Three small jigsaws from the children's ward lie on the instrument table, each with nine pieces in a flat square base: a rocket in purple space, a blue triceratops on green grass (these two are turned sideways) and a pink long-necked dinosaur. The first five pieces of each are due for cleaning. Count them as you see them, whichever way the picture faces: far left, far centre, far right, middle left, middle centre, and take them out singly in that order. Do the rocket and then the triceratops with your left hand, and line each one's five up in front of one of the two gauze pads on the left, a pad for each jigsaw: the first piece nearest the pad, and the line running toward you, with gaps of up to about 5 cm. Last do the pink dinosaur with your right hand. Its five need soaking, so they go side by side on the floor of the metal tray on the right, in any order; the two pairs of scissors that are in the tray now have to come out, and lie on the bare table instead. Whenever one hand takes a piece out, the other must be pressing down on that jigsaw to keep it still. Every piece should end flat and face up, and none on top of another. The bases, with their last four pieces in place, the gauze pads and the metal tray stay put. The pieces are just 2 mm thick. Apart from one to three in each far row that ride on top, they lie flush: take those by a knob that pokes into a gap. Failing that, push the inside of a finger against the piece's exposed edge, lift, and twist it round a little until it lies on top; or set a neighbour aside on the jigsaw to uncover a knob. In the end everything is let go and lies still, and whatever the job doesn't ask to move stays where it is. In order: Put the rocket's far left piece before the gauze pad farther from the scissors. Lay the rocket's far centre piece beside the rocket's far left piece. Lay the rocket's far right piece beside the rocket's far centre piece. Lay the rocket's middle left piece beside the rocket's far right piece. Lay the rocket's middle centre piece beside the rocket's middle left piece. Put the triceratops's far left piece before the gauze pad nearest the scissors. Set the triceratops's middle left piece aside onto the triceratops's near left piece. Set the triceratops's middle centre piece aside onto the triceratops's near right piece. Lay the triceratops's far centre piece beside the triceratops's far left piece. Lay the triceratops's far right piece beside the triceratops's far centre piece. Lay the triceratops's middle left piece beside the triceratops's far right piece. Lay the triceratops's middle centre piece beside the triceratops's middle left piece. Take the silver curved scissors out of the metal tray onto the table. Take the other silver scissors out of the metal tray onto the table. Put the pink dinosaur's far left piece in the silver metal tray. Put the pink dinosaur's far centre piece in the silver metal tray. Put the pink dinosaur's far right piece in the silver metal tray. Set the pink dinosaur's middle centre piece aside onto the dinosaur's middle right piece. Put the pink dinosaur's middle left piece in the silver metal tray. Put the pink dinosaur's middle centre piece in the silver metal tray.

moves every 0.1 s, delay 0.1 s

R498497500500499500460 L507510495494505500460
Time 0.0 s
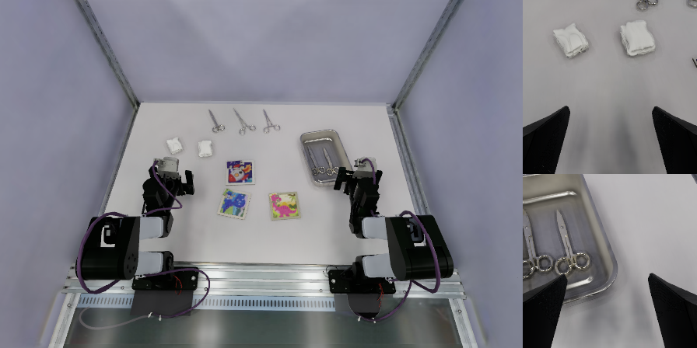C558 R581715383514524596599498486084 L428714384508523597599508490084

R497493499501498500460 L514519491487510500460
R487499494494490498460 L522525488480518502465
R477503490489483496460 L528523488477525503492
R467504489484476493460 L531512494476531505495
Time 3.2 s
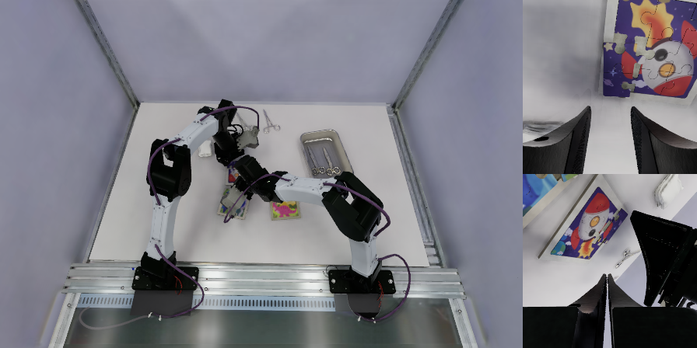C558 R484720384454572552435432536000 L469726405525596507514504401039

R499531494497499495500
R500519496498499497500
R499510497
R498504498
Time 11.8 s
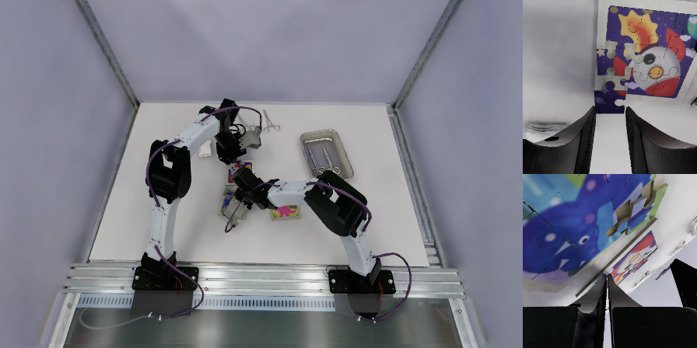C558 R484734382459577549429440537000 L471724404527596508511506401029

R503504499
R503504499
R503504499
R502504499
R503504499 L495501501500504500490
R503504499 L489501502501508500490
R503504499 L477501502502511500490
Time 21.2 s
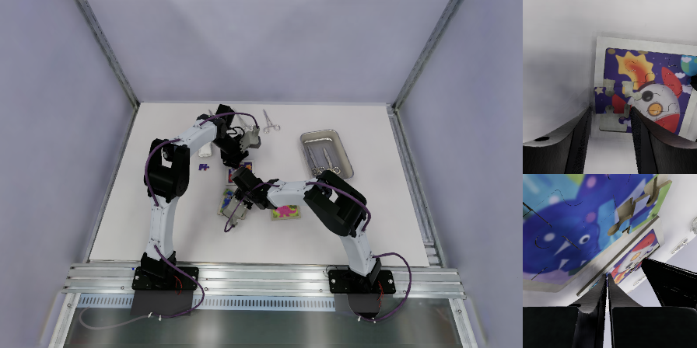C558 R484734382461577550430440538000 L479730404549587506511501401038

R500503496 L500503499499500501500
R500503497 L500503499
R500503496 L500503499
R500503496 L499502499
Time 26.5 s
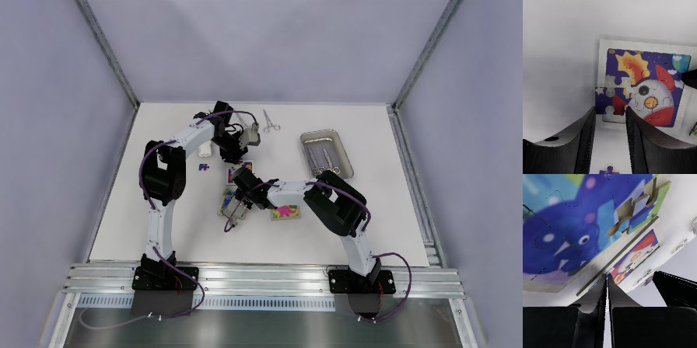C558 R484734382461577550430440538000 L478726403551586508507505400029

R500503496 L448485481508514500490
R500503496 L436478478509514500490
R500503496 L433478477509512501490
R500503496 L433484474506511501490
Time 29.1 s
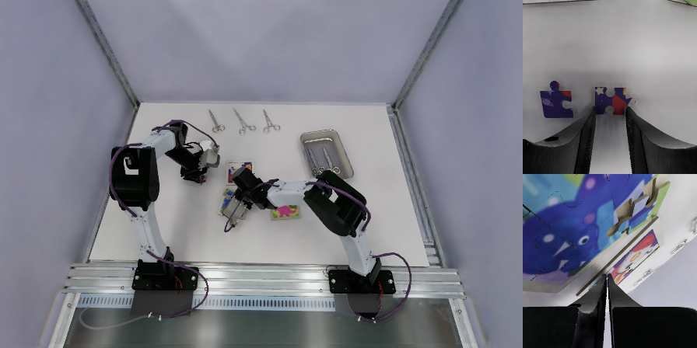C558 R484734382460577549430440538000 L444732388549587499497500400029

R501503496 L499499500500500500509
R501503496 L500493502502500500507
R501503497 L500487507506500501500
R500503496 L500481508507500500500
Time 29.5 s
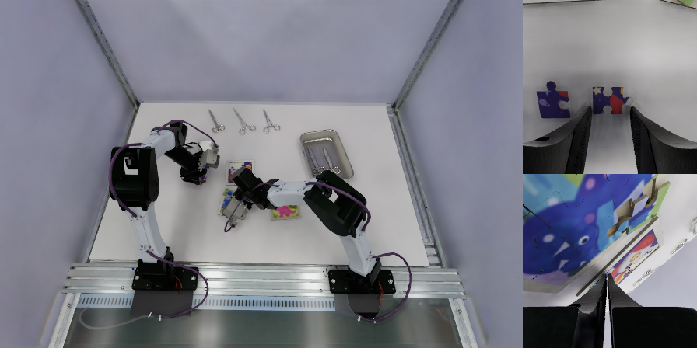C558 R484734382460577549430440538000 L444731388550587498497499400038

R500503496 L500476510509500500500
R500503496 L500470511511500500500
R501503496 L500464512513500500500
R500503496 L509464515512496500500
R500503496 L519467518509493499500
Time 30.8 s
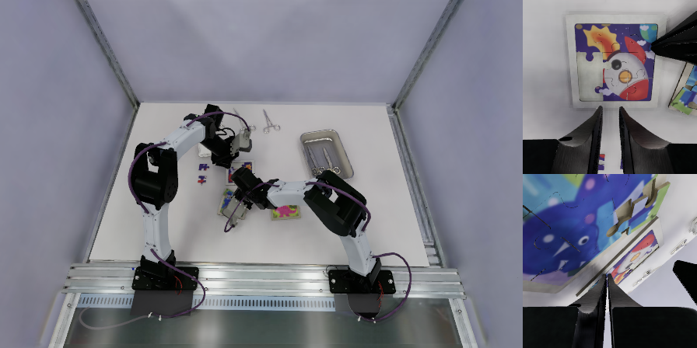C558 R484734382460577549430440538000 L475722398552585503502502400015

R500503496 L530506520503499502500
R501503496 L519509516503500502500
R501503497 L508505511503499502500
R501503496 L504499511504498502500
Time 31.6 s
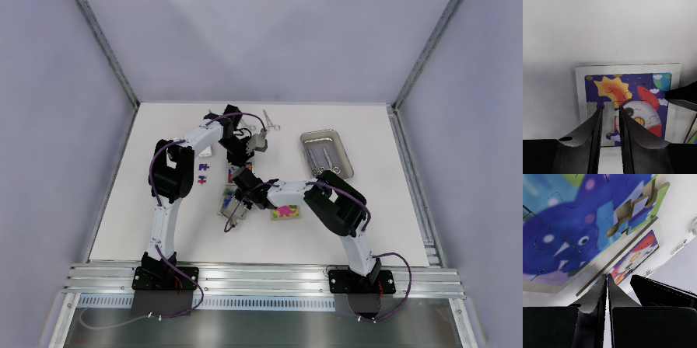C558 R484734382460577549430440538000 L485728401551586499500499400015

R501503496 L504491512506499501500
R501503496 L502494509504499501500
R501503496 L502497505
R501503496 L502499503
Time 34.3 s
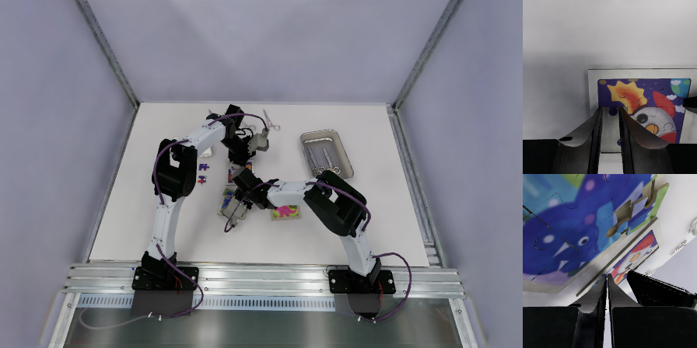C558 R484734382460577549430440538000 L486731404549587502502501400015

R501503497 L500502496
R501503496 L500502496
R501503496 L499502496
R501503497 L500502497
R501503497 L500502497
R501503497 L500502497499500500485
R501503496 L499502497499500500485
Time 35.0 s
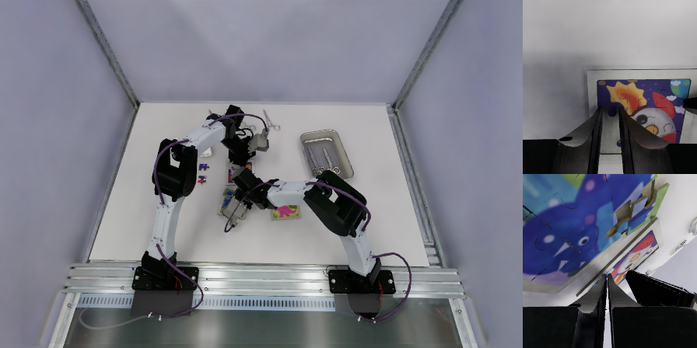C558 R484734382460577549429440538000 L486731404549587501502501400012

R501503496 L499502497499500501491
R501503497 L499502499500500501494
R501503497 L498502499500500502494
R501503497 L498502499500500502494
R501503496 L499494502502500501494
R501503496 L500486505504500500494
R501503497 L500478506506500499494
R501503497 L501471507508500498494
R501503497 L501472507508500498494
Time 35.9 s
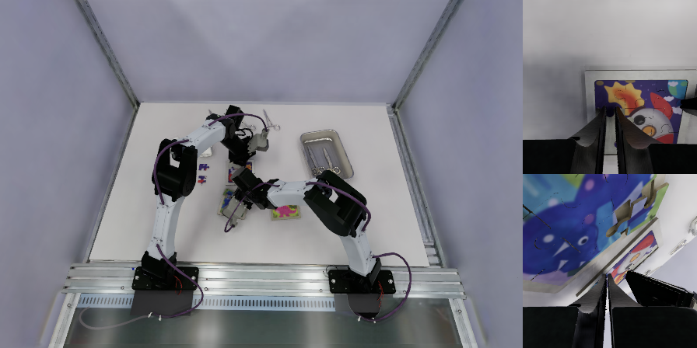C558 R484734382460577549429440538000 L486731403550587501502500400007

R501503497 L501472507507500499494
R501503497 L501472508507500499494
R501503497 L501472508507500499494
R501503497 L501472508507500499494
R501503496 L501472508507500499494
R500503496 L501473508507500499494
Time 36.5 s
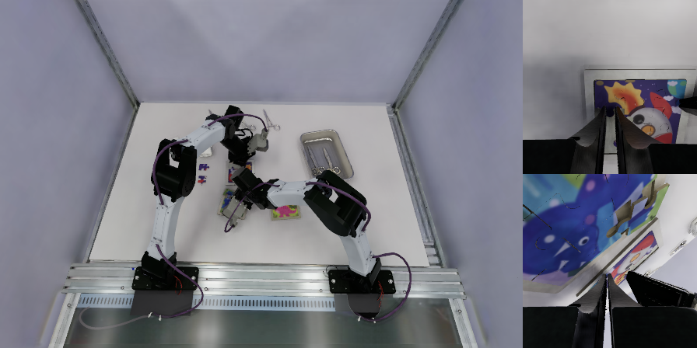C558 R484734382460578549429440538000 L486730403550586501502501400007

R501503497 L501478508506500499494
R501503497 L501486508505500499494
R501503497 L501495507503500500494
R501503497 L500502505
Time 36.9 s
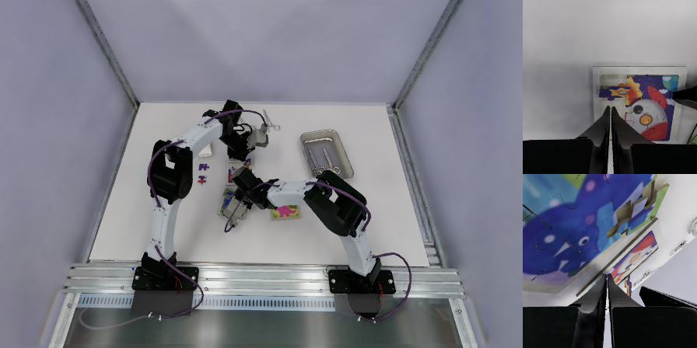C558 R484734382460578549429440538000 L486723404552585505502505400000

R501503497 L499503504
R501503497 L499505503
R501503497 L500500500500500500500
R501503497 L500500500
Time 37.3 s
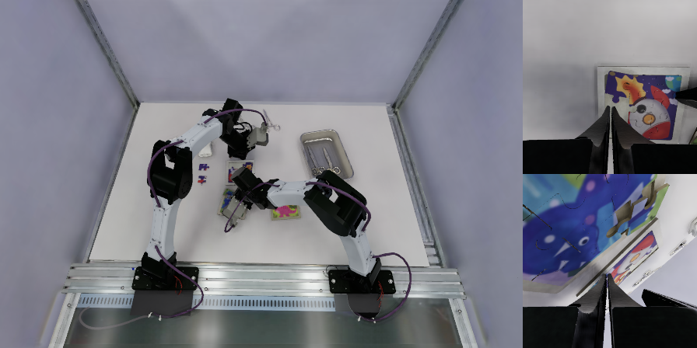C558 R484734382460578549429440538000 L486722405552585507502506400000

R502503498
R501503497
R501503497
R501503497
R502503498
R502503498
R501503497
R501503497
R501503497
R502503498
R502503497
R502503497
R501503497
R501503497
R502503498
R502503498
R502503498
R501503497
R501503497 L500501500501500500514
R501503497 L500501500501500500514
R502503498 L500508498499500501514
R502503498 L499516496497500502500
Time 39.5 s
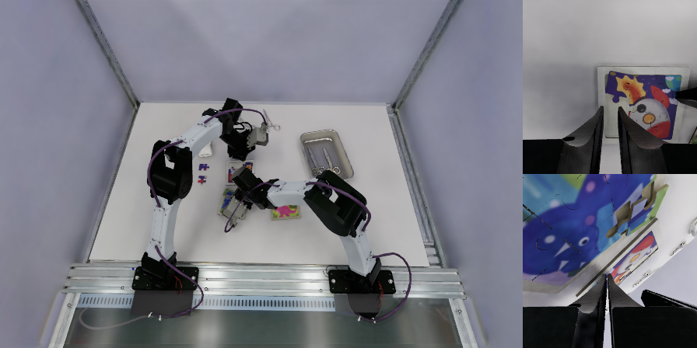C558 R484734382460578549429440537000 L486722405552585507502506400014

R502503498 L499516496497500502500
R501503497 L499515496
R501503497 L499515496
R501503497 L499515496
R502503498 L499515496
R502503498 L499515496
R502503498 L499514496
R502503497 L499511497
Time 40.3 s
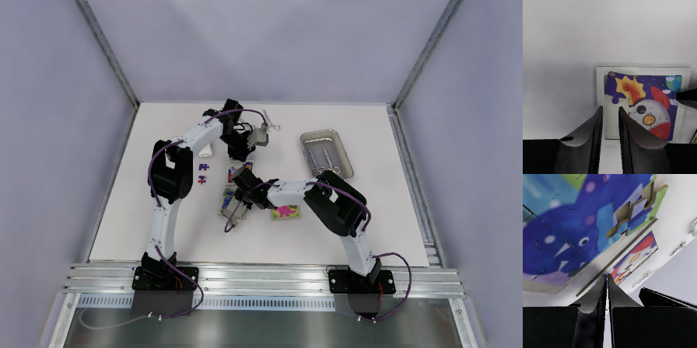C558 R484734382460578549429440537000 L486724405552585506502505400014

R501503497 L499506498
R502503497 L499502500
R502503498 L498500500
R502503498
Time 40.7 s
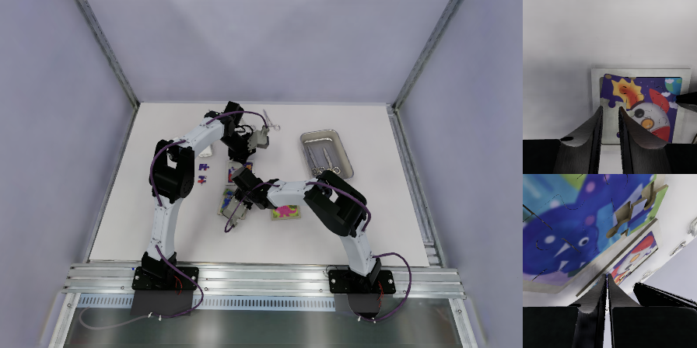C558 R484734382460578549429440537000 L486726404551586504502504400014

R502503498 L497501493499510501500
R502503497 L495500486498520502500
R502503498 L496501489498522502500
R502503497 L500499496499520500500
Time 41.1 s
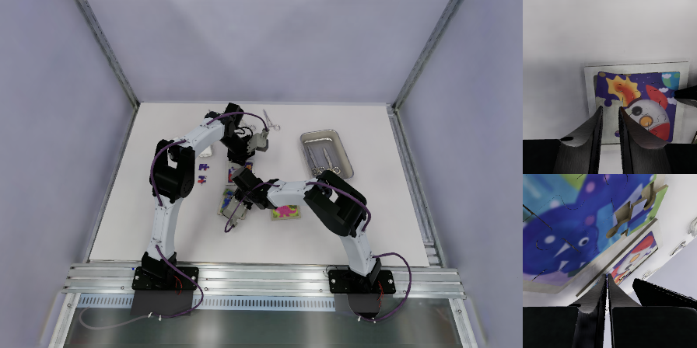C558 R484734382460578548429440537000 L485728402548588498491503400014

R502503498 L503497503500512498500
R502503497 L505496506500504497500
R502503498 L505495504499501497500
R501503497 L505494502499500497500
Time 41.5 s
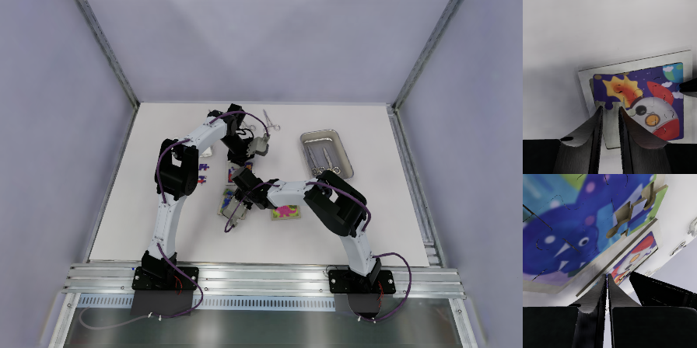C558 R484734382460578548429440537000 L485730403547588495483503402014

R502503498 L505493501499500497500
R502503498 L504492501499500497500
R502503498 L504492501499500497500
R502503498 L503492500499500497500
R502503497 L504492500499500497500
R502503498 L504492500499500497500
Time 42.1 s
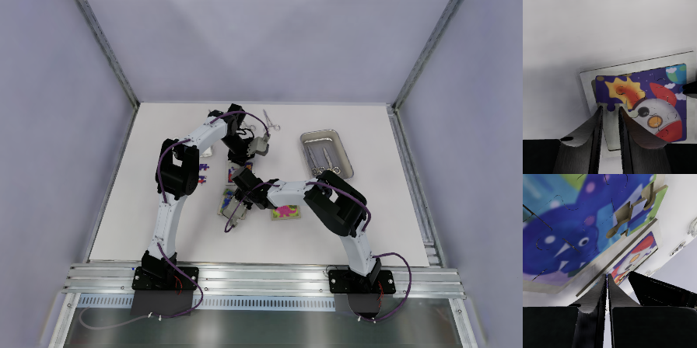C558 R484734382460578548429440537000 L485730403547588495483503402014

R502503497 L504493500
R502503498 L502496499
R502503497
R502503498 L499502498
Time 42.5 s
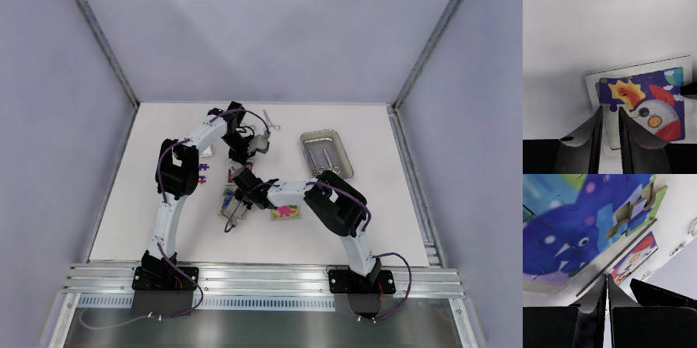C558 R484734382460578548429440537000 L487728403549587494482503402014

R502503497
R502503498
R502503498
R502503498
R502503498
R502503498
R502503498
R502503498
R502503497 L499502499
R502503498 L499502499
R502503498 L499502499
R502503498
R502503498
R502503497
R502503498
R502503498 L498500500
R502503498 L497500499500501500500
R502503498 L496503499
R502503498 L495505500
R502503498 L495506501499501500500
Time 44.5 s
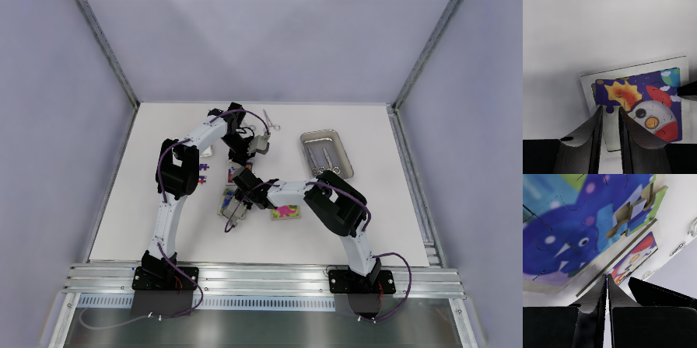C558 R484734382459578548429440537000 L486729402549587492482501402014

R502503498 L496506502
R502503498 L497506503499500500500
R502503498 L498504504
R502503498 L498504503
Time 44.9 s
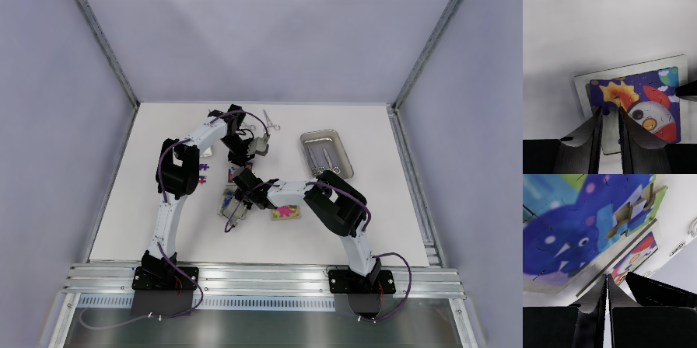C558 R484734382459578548429440537000 L486730402549587491482500402014

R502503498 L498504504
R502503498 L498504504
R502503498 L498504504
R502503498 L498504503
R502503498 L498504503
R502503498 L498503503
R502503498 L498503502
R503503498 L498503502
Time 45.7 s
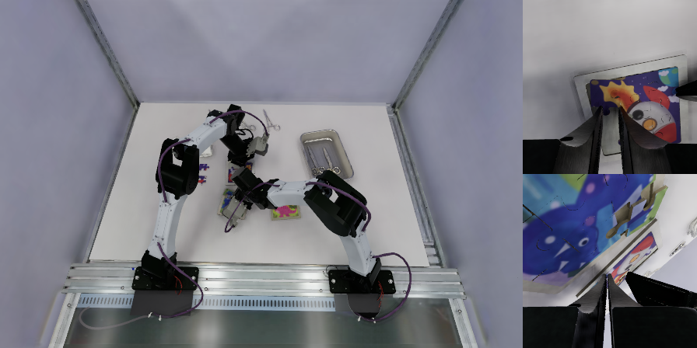C558 R484734382459578548429440537000 L486730402550586491482500402014

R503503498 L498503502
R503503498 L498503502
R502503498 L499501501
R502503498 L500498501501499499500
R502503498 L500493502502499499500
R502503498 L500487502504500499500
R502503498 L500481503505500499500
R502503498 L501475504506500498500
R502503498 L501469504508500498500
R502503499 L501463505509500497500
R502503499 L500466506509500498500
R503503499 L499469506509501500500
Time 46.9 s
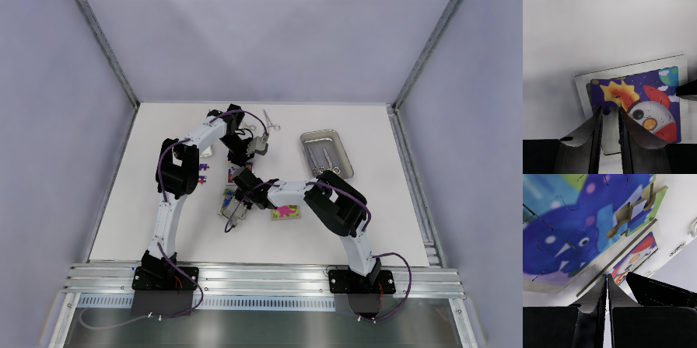C558 R484734382459578548429440537000 L486730402550586491482500402014

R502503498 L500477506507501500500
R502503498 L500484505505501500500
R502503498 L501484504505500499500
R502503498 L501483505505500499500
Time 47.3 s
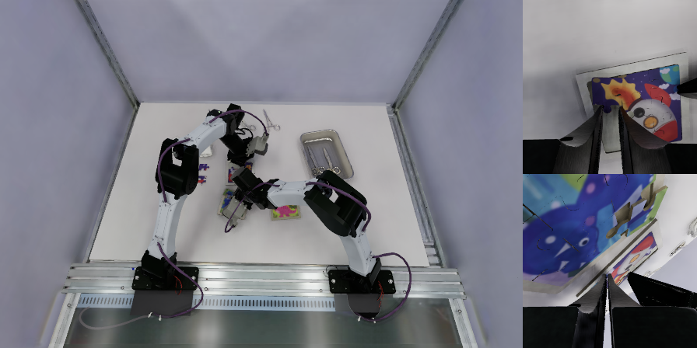C558 R484734382459578548429440537000 L486730402549586491482501402014

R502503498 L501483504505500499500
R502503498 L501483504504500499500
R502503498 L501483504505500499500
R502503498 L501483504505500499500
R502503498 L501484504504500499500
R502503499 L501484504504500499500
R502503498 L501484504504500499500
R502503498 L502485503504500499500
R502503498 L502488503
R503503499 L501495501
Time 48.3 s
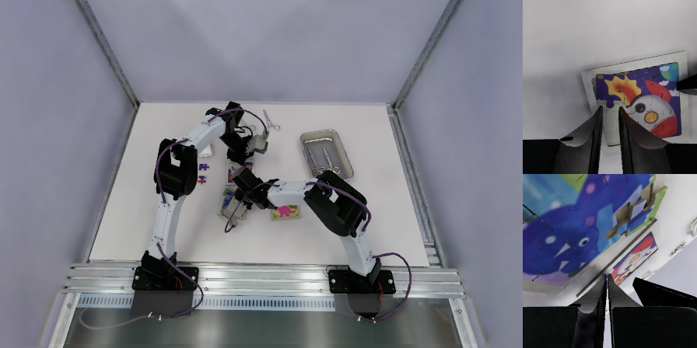C558 R484734382459578548429440537000 L486727403550586494482504402014

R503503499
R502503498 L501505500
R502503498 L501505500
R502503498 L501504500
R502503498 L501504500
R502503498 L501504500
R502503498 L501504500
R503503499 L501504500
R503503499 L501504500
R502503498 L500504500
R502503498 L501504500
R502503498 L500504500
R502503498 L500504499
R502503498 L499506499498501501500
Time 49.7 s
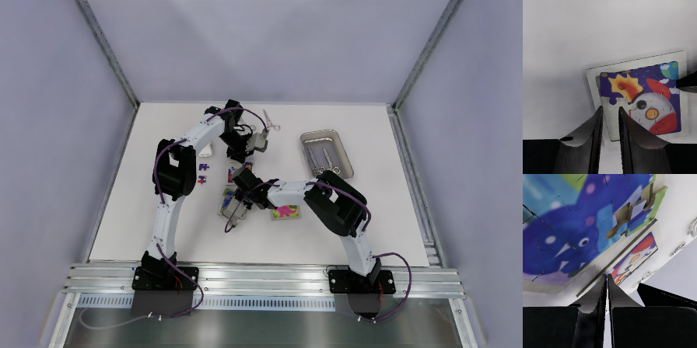C558 R484734382459578548429440537000 L486725403550586495482505402014

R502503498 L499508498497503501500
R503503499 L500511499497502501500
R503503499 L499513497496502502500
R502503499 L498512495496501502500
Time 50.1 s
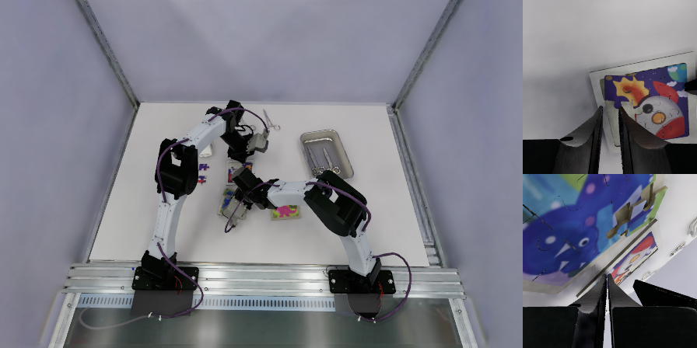C558 R484734382459578548429440537000 L486728404550587494481504402014

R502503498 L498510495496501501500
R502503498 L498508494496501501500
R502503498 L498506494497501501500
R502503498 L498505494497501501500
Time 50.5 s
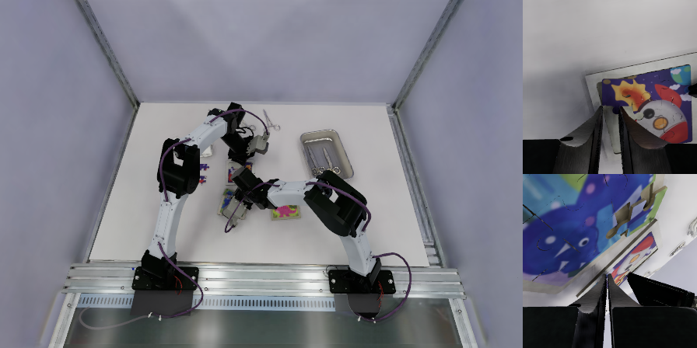C558 R484734382459578548429440537000 L486730404549587493481503402014

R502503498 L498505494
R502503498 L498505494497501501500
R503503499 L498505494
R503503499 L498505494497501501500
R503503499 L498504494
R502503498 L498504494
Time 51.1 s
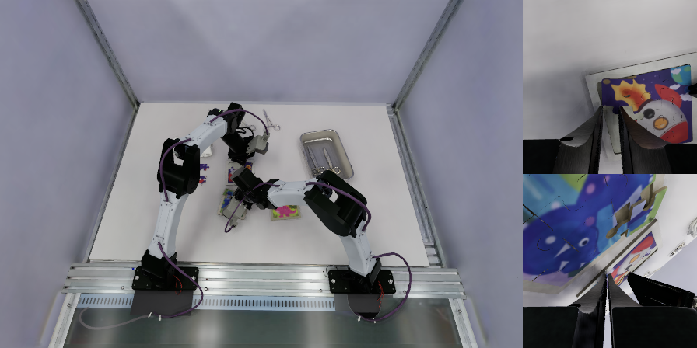C558 R484734382459578548429440537000 L486730404549587493481503402014

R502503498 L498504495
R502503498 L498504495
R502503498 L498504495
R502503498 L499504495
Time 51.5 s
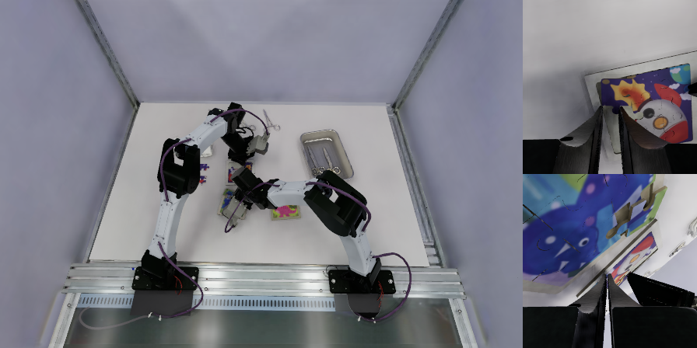C558 R484734382459578548429440537000 L486730404549587492480503402014

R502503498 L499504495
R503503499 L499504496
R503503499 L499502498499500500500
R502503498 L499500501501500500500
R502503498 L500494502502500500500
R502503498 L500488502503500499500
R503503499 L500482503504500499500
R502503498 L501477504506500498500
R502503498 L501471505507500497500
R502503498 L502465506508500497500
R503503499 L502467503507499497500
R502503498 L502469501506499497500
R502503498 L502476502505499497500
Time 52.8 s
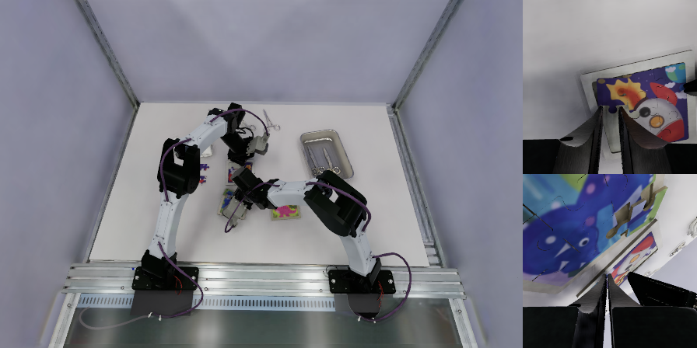C558 R484734382459578548429440537000 L486730403548587491480501402014

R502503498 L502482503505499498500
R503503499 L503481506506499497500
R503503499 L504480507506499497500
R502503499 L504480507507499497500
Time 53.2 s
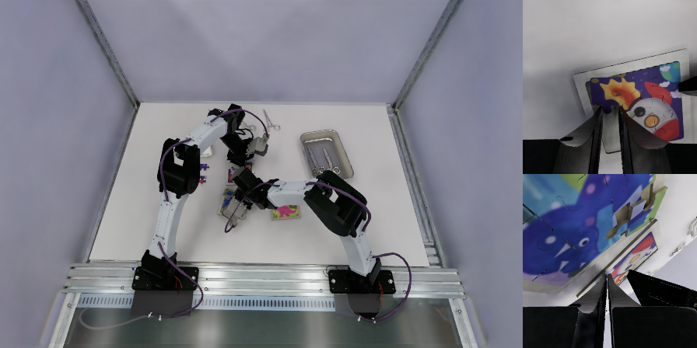C558 R484734382459578548429440537000 L485731402548587489480499402014

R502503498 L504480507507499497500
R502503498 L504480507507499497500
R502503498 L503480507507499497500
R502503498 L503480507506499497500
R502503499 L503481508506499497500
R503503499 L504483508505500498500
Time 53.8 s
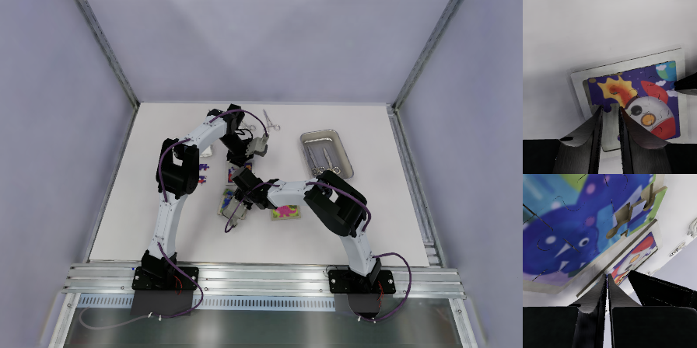C558 R484734382459578548429440537000 L485730401548587490480500402014

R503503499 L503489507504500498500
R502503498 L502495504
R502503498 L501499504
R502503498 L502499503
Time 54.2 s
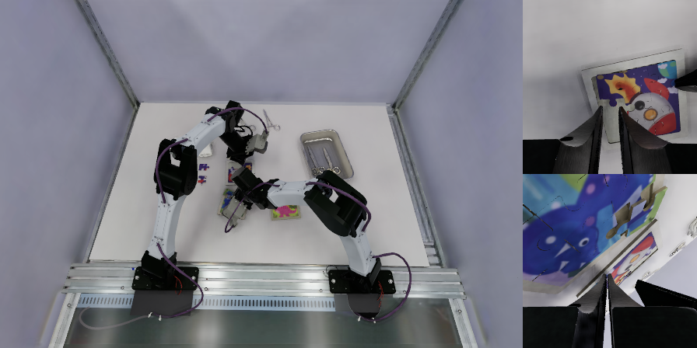C558 R484734382459578548429440537000 L485726403549587493480504402014

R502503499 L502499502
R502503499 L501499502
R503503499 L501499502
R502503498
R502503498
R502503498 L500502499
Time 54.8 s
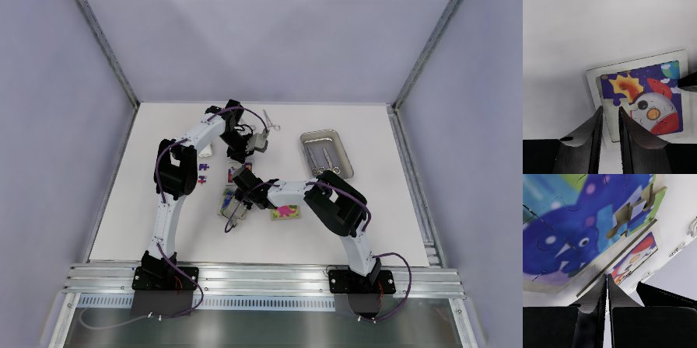C558 R484734382459578548429440537000 L486725404550586494480505402014

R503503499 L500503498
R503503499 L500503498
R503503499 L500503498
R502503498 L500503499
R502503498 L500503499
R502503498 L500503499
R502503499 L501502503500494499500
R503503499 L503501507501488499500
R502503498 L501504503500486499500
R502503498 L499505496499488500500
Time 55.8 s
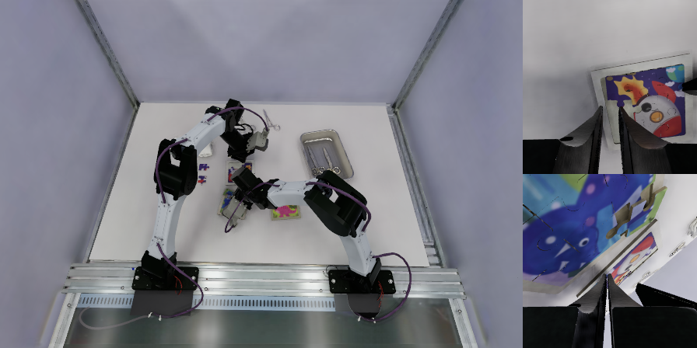C558 R483734382459578548429440537000 L486727405551586497487505401014

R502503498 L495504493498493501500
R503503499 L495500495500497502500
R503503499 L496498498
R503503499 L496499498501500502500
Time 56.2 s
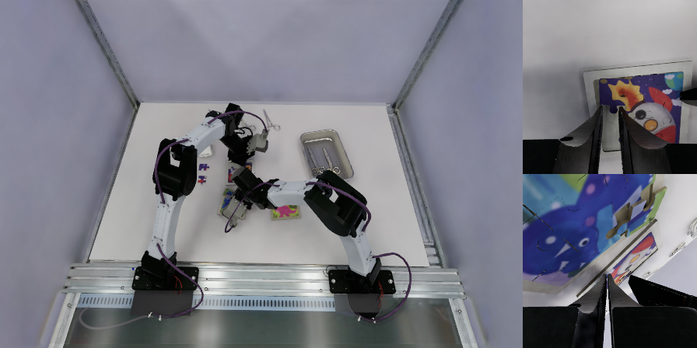C558 R483734382459578548429440537000 L486729403551586497492501400014

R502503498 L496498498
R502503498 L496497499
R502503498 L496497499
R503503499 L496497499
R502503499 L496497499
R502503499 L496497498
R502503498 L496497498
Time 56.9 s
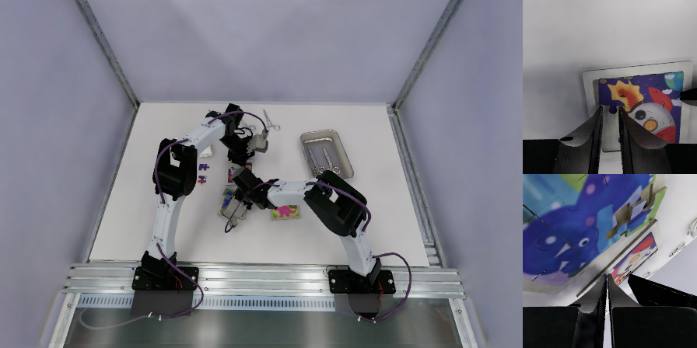C558 R483734382459578548429440537000 L486729403550586497492501400014

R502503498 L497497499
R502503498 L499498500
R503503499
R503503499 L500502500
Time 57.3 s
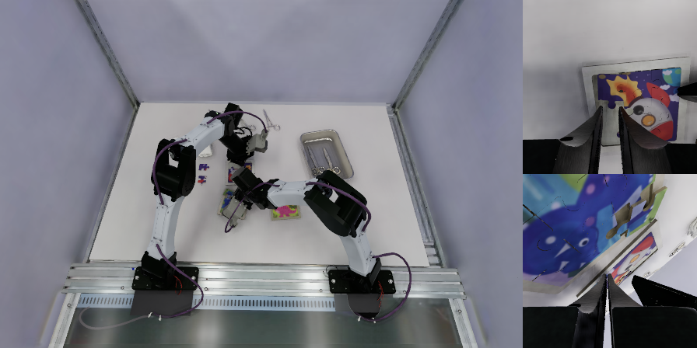C558 R483734382459578548429440537000 L485728403550587498492502400014

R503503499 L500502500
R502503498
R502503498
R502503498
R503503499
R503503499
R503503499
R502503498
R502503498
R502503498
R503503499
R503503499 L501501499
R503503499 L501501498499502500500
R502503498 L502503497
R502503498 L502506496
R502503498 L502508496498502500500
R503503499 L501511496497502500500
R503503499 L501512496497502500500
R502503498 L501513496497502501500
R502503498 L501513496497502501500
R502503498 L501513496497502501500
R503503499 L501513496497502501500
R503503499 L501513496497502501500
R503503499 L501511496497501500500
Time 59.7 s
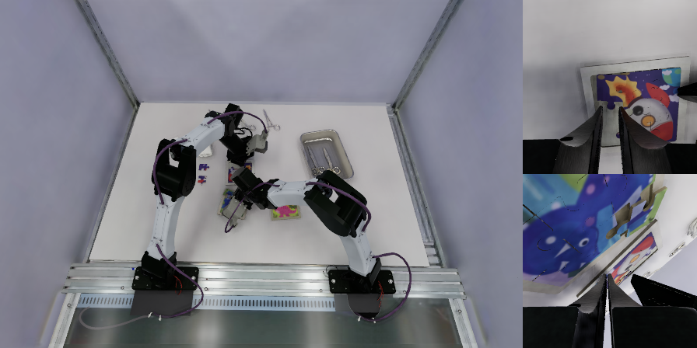C558 R483734382459578548429440537000 L485730402549587497491501400014

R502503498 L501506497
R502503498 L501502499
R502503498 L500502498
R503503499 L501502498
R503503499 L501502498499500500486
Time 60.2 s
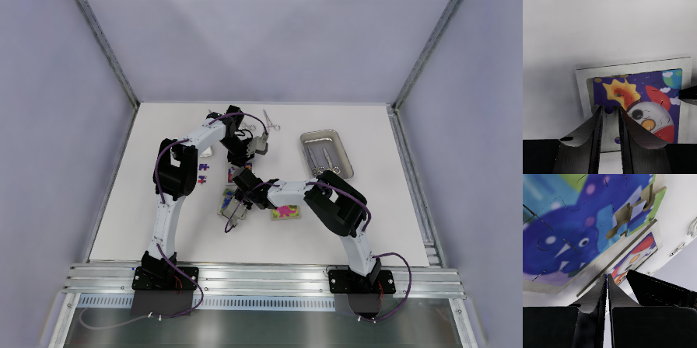C558 R483734382459578548429440537000 L485731402549587496491500400014

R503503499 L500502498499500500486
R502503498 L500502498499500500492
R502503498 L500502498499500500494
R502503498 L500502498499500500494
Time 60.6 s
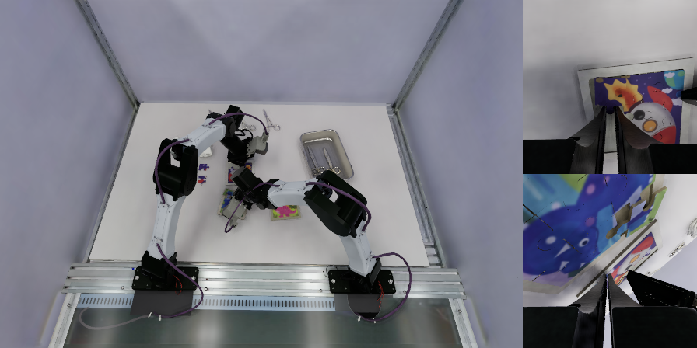C558 R483734382459578548429440537000 L485731402549587496491501400007

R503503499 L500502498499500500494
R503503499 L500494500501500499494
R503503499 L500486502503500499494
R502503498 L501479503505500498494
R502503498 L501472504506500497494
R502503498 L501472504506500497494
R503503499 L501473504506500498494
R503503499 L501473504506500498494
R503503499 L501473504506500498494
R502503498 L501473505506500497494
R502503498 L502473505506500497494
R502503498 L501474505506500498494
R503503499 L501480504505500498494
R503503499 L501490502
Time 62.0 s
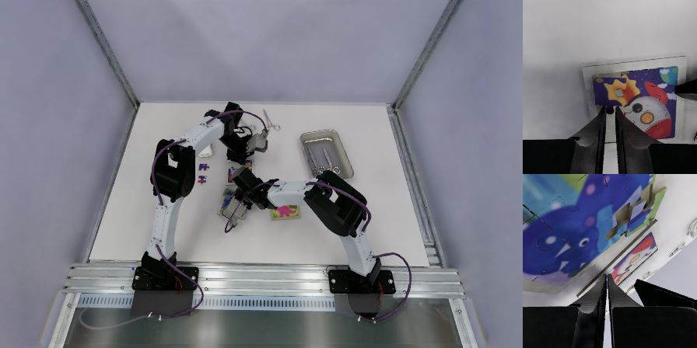C558 R483734382459578548429440537000 L485724403550586500491506401007

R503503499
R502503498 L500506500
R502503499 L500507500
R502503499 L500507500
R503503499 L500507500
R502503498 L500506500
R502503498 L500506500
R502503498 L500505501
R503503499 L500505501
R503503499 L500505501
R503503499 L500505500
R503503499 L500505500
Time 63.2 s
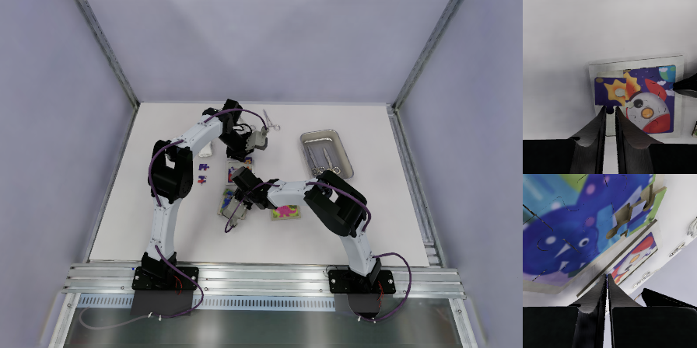C558 R483734382459578548429440537000 L485723403551586501491507401007

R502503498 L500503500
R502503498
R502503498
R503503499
